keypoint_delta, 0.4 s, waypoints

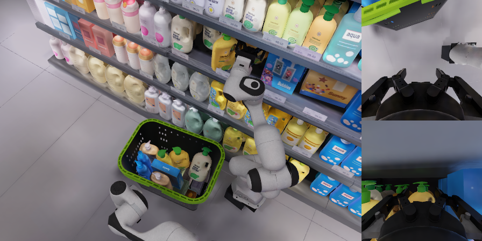R 356 1007 1132, 42 -27 87, 90 1 -43, 74. L -253 1547 455, 3 100 -5, 74 -5 -67, 85. Camera 1991, 0 83 55, 100 0 0

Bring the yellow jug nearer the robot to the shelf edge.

R528500563505500498496500502 L500500500503500497497500503
